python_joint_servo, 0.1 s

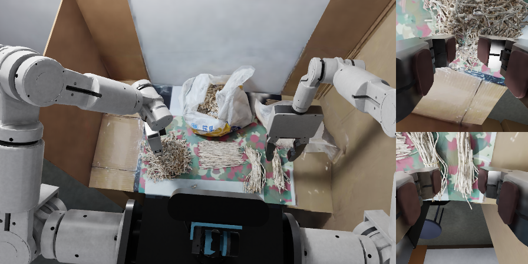R joints 39 99 87 83 8 60 -3, 359 -271 132, -23 -4 -97, 1 -100 4, 69. L joints 145 -97 -118 -99 -145 33 18, 378 207 87, 0 0 -100, -95 -30 0, 44. Camera -27 34 1266, 38 1 -93, 8 -100 2
right.servo_j([0.673, 1.728, 1.517, 1.447, 0.133, 1.039, -0.053])
right.gripper.move(0.069)
left.servo_j([2.529, -1.701, -2.053, -1.734, -2.534, 0.574, 0.309])
left.gripper.move(0.044)

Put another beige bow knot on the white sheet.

right.gripper.move(0.070)
left.servo_j([2.550, -1.716, -2.036, -1.733, -2.532, 0.547, 0.305])
left.gripper.move(0.049)
